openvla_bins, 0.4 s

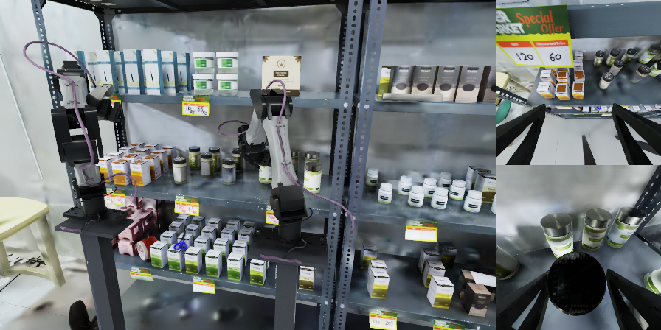R 84 -21 1291, 49 16 85, 85 13 -52, 74. L -489 -168 1064, 19 26 95, 97 9 -22, 90. Camera 477, 0 -95 -31

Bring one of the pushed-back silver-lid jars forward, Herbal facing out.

128 128 128 127 127 127 199 128 128 128 128 128 128 255
